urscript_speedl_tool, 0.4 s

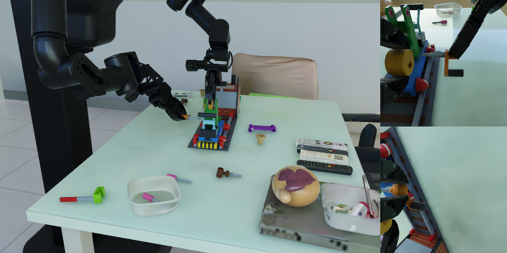R -34 472 1294, 59 75 30, 20 -50 84, 20. L 73 443 1342, -18 69 -70, 15 72 67, 44. Camera 556, 0 37 93, 100 0 0

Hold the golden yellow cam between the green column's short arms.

speedl(in_tool([-0.018, 0.000, 0.010, 0.00, 0.00, 0.00]), a=5) # right
rq_move(255) # right
speedl(in_tool([-0.046, -0.027, 0.018, 0.25, 0.00, -0.03]), a=5) # left
rq_move(255) # left
